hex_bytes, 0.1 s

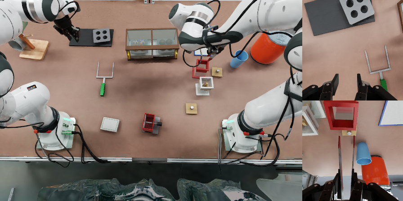R 350 793 595, 75 66 -4, 6 0 100, 32. L -434 793 666, 0 100 0, 97 0 -26, 41. Camera 1034, -1 93 36, 100 1 0

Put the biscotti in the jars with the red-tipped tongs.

7EA88C8487FC88A801A4C8008008008008008008CF
